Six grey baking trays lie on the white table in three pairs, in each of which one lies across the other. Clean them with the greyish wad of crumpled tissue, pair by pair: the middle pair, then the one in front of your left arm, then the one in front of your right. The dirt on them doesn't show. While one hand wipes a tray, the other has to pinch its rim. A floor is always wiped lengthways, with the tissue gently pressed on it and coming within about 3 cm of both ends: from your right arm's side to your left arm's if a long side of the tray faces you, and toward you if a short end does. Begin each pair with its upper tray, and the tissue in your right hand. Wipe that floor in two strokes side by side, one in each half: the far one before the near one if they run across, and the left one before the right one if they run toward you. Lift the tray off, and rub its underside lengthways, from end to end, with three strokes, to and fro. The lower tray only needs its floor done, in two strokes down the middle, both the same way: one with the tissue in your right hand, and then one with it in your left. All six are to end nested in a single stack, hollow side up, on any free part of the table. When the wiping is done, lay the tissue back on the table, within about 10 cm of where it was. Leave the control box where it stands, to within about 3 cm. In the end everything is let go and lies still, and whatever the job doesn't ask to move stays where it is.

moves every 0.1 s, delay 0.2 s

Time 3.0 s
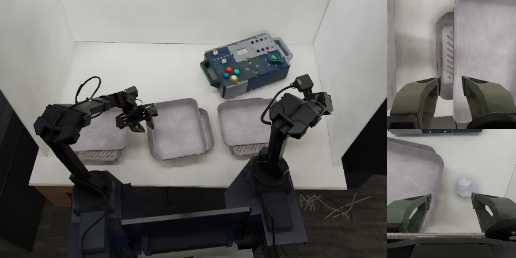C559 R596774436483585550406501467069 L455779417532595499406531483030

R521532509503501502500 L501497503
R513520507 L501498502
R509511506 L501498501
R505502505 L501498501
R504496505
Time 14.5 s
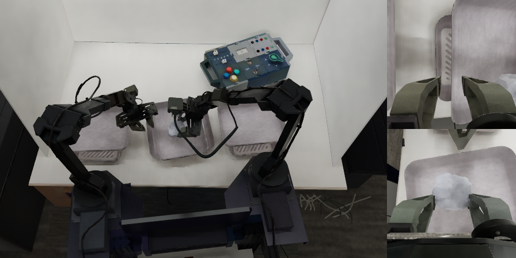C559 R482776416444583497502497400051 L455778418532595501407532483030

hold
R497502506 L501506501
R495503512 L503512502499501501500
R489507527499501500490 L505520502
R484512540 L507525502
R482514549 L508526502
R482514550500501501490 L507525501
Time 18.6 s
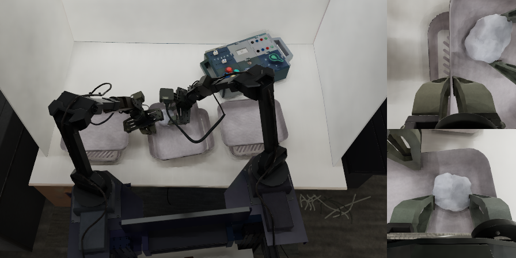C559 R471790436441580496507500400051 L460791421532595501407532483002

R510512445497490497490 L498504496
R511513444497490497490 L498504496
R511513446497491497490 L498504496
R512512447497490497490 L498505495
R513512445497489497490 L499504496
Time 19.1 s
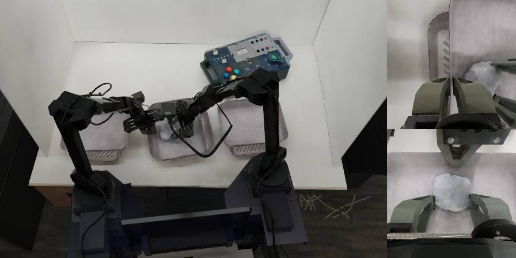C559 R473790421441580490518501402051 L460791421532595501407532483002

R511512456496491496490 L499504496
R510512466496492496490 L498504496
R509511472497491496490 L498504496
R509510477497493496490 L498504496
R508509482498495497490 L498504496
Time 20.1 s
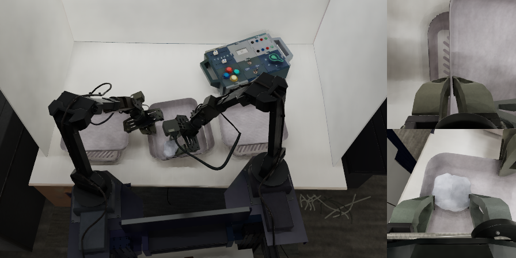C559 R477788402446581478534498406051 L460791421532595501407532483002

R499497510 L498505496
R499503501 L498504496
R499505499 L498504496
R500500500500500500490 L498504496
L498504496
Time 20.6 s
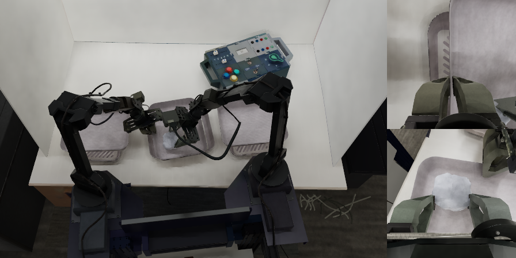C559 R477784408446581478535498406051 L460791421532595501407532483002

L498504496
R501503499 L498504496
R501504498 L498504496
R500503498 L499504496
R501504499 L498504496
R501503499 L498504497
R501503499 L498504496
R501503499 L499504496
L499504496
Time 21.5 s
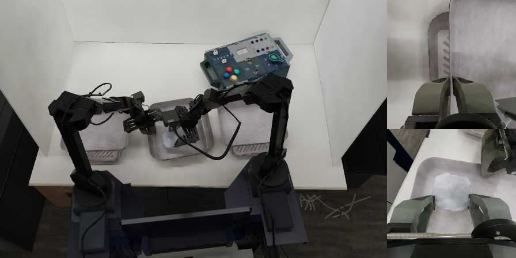C559 R476783408446581479535499406051 L460791421532595501407532483002

L498504496
L498504495
L498504496
L499503497
L499504496
L498504496
R502497507 L498504496
R504495514 L498504496
R509493536500505500490 L498504496
R514492553500510499490 L498504496
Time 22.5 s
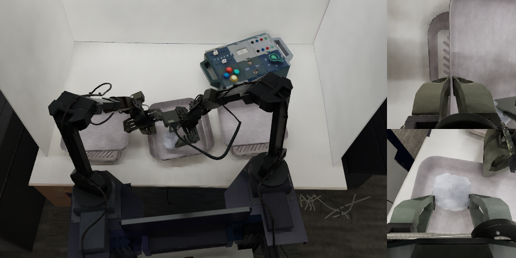C559 R477784408446581478536498407051 L460791421532595501407532483002

R518496566499517499490 L499504496
R519501569499521498490 L498504496
R517504561500520499490 L498504496
R514505551501517499490 L498504496
R508510535501512500490 L499504496
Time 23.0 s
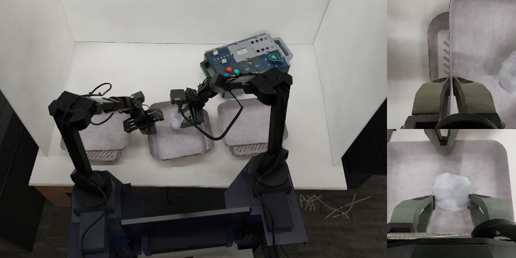C559 R483783429444582486519496402051 L460791421532595501407532483002

R503513524501508500490 L498504495
R499513515501504500490 L498504496
R498511509 L498504496
R498505506 L498504496
R498500505 L498504496
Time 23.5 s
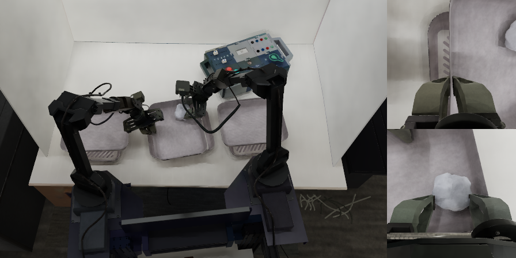C559 R487789443444583495501495400051 L460791421532595501407532483002

R499498504 L498505495
R499498504 L498504496
R499498504 L498504496
R499498504 L498504496
R500499503 L498504497
R500498503 L498504495
R500499502 L498504495
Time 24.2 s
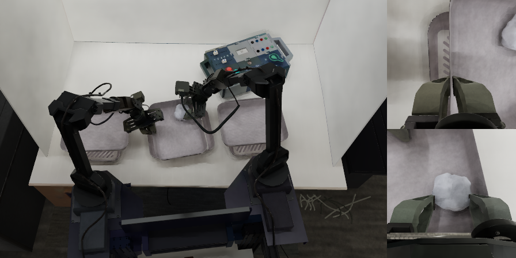C559 R487790444444583496501496400051 L460791421532595501407532483002

L498504496
L499504496
L498504496
L498504495
R501504501 L498504496
R500509501 L499504495
R501509500 L498504495
R502507500 L498504495
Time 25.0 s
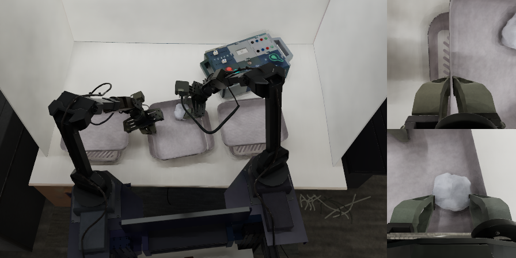C559 R486790444443582496502497400051 L460791421532595501407532483002

R504506497498500499490 L498504496
R505505494499498499490 L498504495
R508505479499495499490 L498504495
R510505465498491499490 L499503496
R508504467498493499490 L499504496
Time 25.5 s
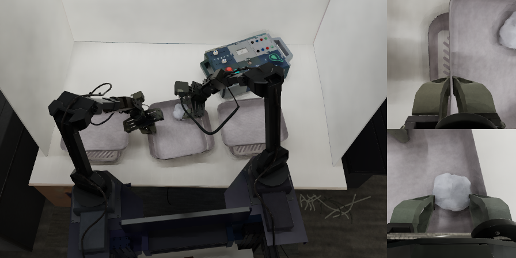C559 R486790444443582497504498400051 L460791421532595502407532482002

R508505461497493499490 L498504495
R508505453498491499490 L498504495
R508505446498490499490 L498504496
R507506444497490498490 L498504496
R508506444497490498490 L498504496
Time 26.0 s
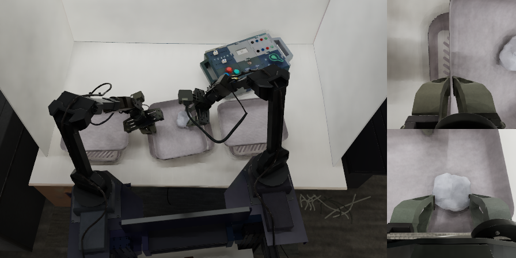C559 R489790434443582493511499401051 L460791421532595502407532483002

R508507444497489498490 L499504495
R510506445497489498490 L499504495
R511506444497488498490 L498504495
R509506454497490498490 L498504495
R508506463497490498490 L498504495
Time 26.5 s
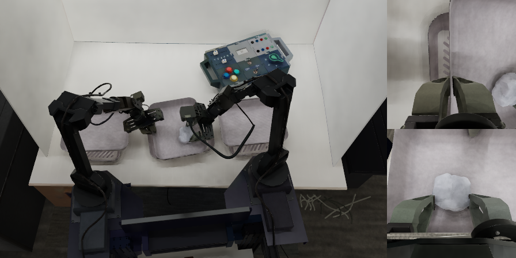C559 R491790416444582486523500403051 L460791421532595502407532483002

R507505470497490498490 L498504496
R506504475497492498490 L498504496
R506504479497494498490 L498504496
R505495486498496498490 L499504495
R504487491497497499490 L498504496
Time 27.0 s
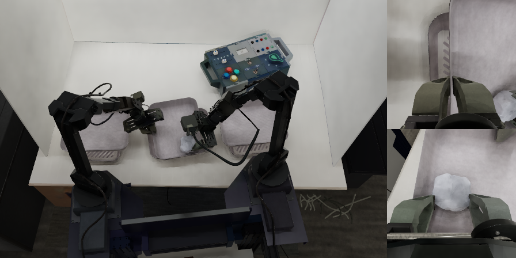C559 R493790408446582481532499405051 L460791421532595502407532483002

R501480503498497499490 L498504496
R498478517 L498504495
R498485515 L498504496
R499494505 L499504495
R499500498 L499504495
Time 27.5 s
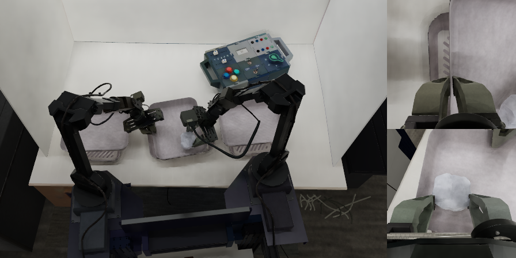C559 R493785409448582478535497406050 L460791421532595502407532483002

R500503496 L499504495
R500500500500500500490 L498504496
R500500500 L498504495
L498504495
R500501497 L498504495
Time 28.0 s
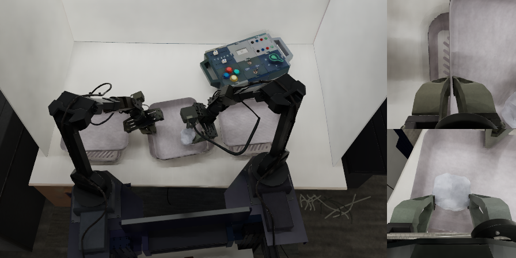C559 R493784412448583479534498406050 L460791421532595502407532483002

R500501496 L498504496
R500501496 L498504495
R500501496 L498504496
R500501497 L499504495
R500501498 L498504496
R501501498 L498504496
L498504495
L498504495
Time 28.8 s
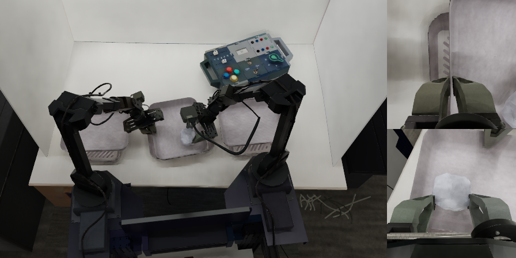C559 R493784412447582479534498406050 L460791421532595502407532483002

L498504496
L498504496
R500493499 L498504496
R500486500 L498504495
R500469500500501501490 L498504496
R499455503 L498504496
R502457508498507503490 L498504496
R506465513495513504490 L498504495
R512473522490523507490 L499504496
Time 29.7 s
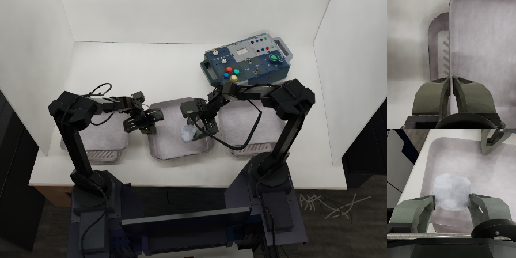C559 R494776411448582478533495406050 L460791421532595502407532483002

R515476529486531510490 L498504495
R517478532481536513490 L499504495
R517479532479538516490 L498504495
R516479532477537518490 L497496496
R515479533477536519490 L496489495
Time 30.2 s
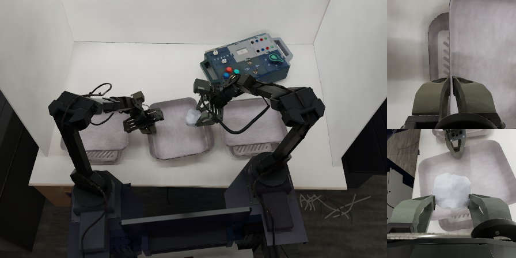C559 R499764422431571486495477403050 L460791421532595502407532483002

R513480535476534521490 L489472500497498495499
R511482536475533523490 L483457507497494490499
R508482536474530526490 L478454518497490482499
R507482537474529527490 L478456525498488476499
R503483538475525528490 L484462527499489473499
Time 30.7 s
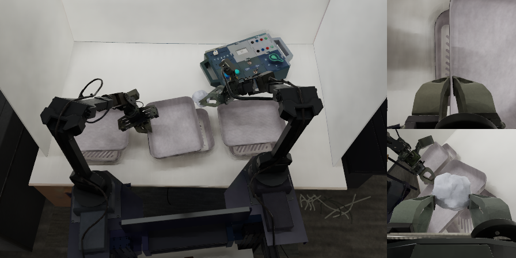C559 R506755437411545508462438432050 L456783419538592496409536480002

R501484538476523529490 L490464528501491471499
R497485539478520529490 L498468527503494470499
R495485541480518529490 L502472527504496469499
R491486541482515529490 L506474527506498469499
R486486539484512528490 L509476527508498469499
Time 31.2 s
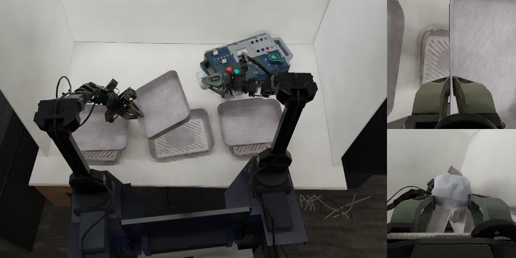C559 R507750454406513531479405476050 L450769428571570501433568471002

R478488535487510527490 L513478527509499470499
R473487534489508526490 L515480527510499470499
R466486525492505521490 L520481527513500470499
R463486517495504515490 L523482528515500469499
R462485507499502508490 L525484526515500472499
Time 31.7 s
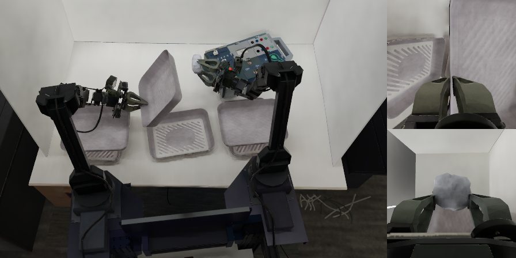C559 R500747468412488547514401501050 L454764435593537505465591479002

R463485501501501504490 L526485522515500476499
R472487499 L520488516512500483499
R481489499 L513490513509499488499
R491491501 L506491509506499493499
R496492501 L502491506504499496499
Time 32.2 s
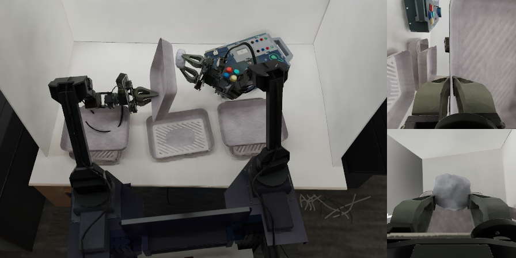C559 R484744472416480551526404507050 L464761444600499508501600498002

R497492500 L500491505504499498499
R498493500 L500492504504499498499
R497492499 L500491504504500498499
R497492499 L500492504503500498499
R498493499 L500493502
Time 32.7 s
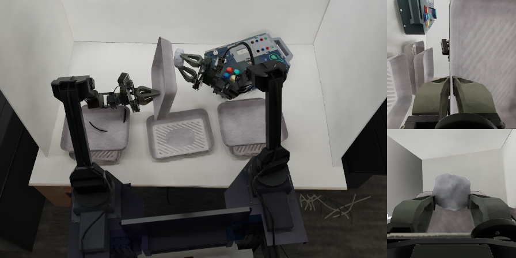C559 R483743472416480551527404507050 L465760446600495508505600501002

R498494499 L500496501
R499495499 L500497501
R501495501 L500498501
R501498500
R500498500
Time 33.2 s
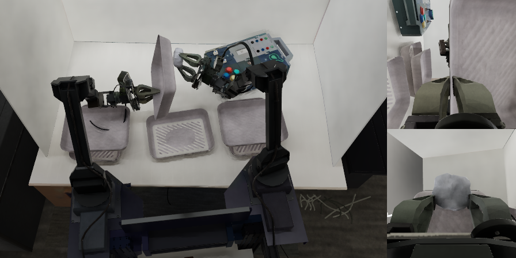C559 R483742472416480551526404505050 L465759446599494508506600502002

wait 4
R497499500
R495499499
R492499499
R491498499
R493498499
R492499498
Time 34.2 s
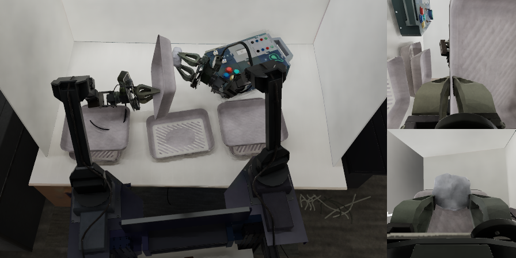C559 R481741472416479551527404504050 L465759447599493508506600503002

R492498499
R492499499
R492499499
R492499499
R493499499
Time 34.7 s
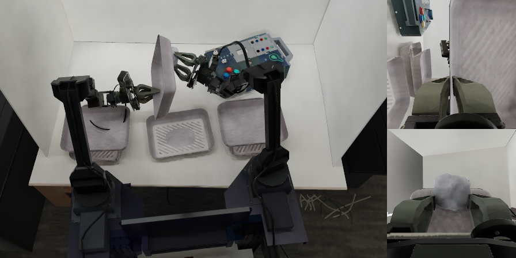C559 R478741471416479550527404504050 L465759447599493508506600503002

R493499499
R491499498
R492499498
R500500500500500500490
R500500500 L502500498
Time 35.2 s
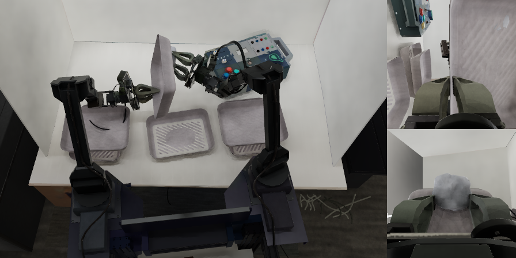C559 R476740472417479552527404504050 L465758447599493509506600503002

L502501498
L502500498
R497500497 L502500498
R493499496
R493500496 L502501498
R493500495 L502501498
R495499484
R497499473 L501502499
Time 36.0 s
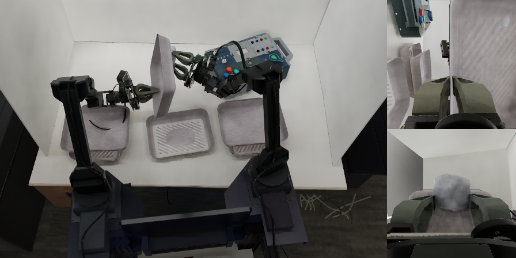C559 R476740472418479553527404504050 L465758447599493509506600503002

R498500460
R496502451
R495502448500497500490
R495503447499496499490
R496503446499496499490
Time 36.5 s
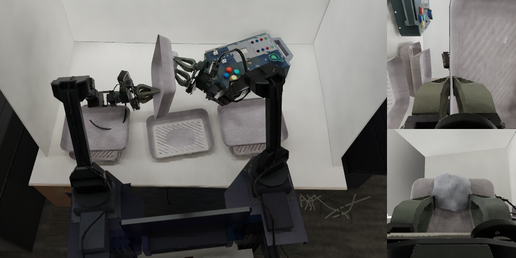C559 R478739463419478555527404502050 L465758446599493508506600503002

R496504445499495499490
R496505444499495499490
R496506443499495499490
R496506443499495499490
R496507443499495499490
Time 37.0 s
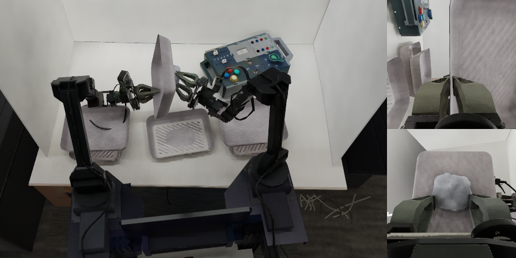C559 R481738446420478556528404502050 L465758446599493508507600503002

R497507443499494498490
R497507449499494498490
R498507459499495498490 L500501502
R498508466499495498490 L499501502
R497508488499496498490 L499501502
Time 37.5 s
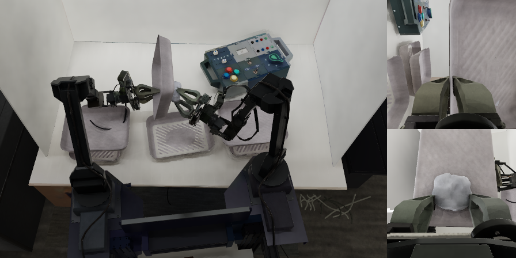C559 R482738429420477555528404501050 L465758446600493507507600503002

R496508507499496498490
R495509525499497498490 L499500502
R495510536498498498490
R494511540498498497490 L501501497
R496510526498498498490 L501501498
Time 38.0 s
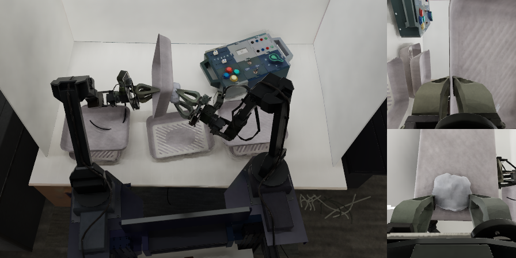C559 R481737430418476552529404501050 L465758447599493509507600502002

R495511525497498498490 L501501497
R494511531497498498490 L501500498
R494511539497499498490 L501500498
R495510526498499498490 L501500498
R494510526498499498490
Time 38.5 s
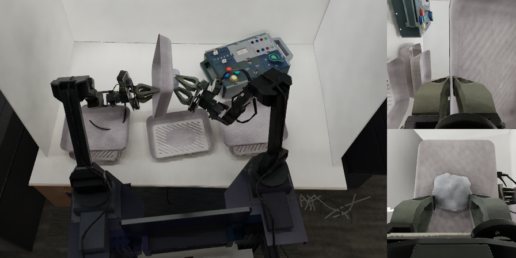C559 R480738445418477552528404502050 L465758447599493509506600502002

R494510532498499499490
R493510539498498499490
R494509526498498499490 L501500498
R494509526498498498490
R493509531497498499490
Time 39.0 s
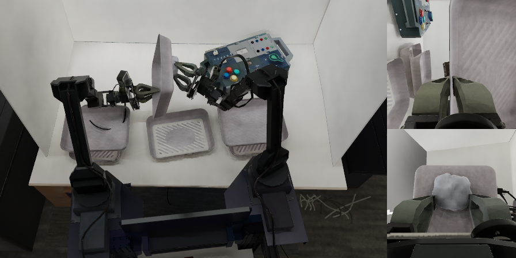C559 R479738458418477552528404501050 L465758447599493509506600503002

R493509535
R493510527
R494509522
R497508500
R499508481
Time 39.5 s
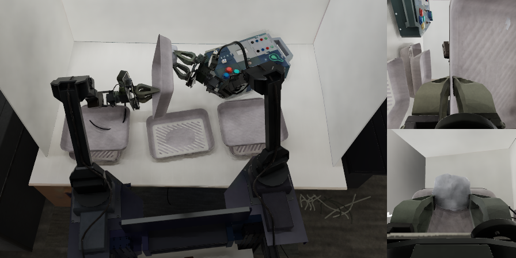C559 R478738472418477552528404502050 L465758447599493509506600503002

R500509465
R499506454 L498499502
R497503449 L497500503
R496504461 L497500503
R497504462 L497500503
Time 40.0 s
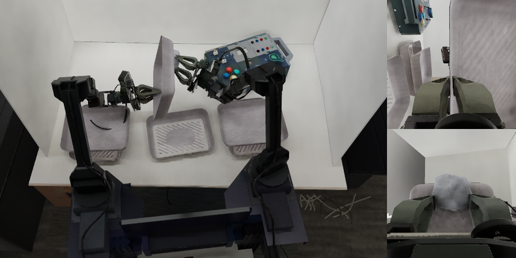C559 R480739465418478554528404503050 L466758446600494507506600503002

R499505457 L497500503
R498505451 L497500503
R497506463499498499490 L497500502
R498506463 L498501501
R501507459499498498490 L500501501
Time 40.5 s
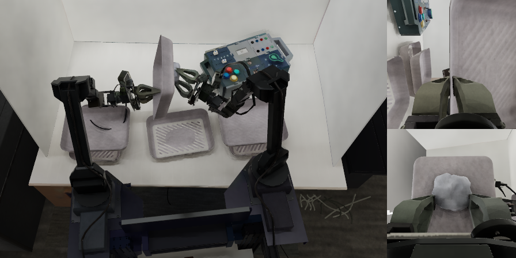C559 R480739450418477553528404502050 L466758446599493508506600503002

R500506452498497498490
R499506464498498498490
R499508463498498498490
R501508458498497498490
R501508456498497499490
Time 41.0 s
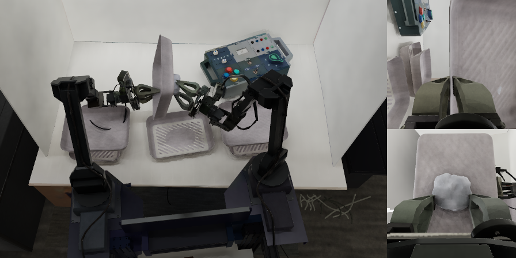C559 R481738436419477554528404502050 L465758446599493508506600503002

R501507462499497499490
R500509467499497498490
R501509478499498497490
R501509486498497497490
R509508492498497497490
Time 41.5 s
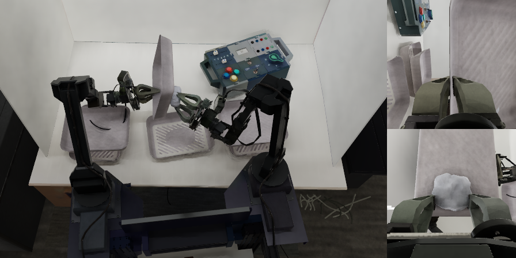C559 R482738424419476553529404501050 L465758446599493508506600503002

R516508495498498497490
R518508497498499497490
R522501501497500498490
R525495501497500498490
R519498502497500498490
